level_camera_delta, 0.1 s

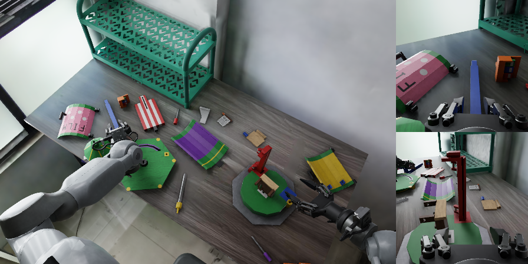R 308 963 377, -56 42 71, 78 0 62, 70. L -327 1059 682, -37 50 78, 90 -1 44, 35. Camera 1073, 0 86 52, 100 0 0

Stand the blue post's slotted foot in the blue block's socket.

R500500500500500500501 L501500500500500500496
